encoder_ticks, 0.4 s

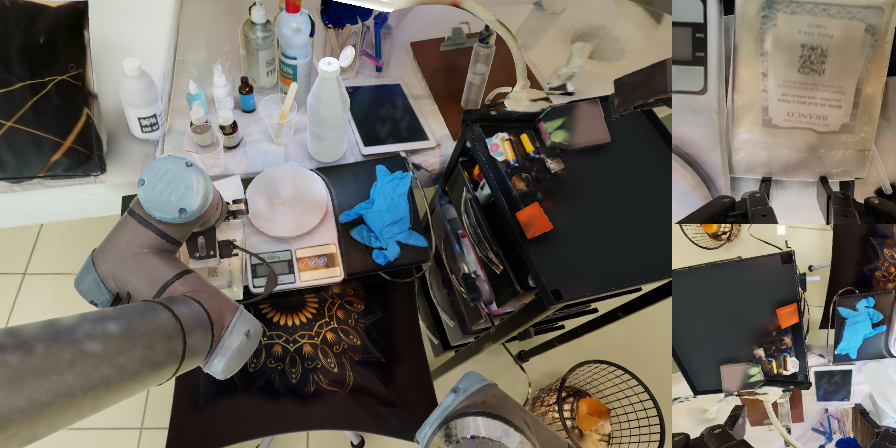R joints 45 -127 110 -95 -71 -40, 374 -366 423, 50 -2 -87, 2 100 -2, 87. L joints 49 -77 134 -164 -72 -44, 502 152 37, 42 5 -91, -10 99 1, 40. Camera 73 -1 752, 49 -8 -87, -9 -100 4
2561,598,3302,963,1244,1593,87,2605,1170,3573,187,1226,1550,40

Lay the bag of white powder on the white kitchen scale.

2561,598,3302,963,1244,1593,87,2569,1134,3624,182,1237,1514,40
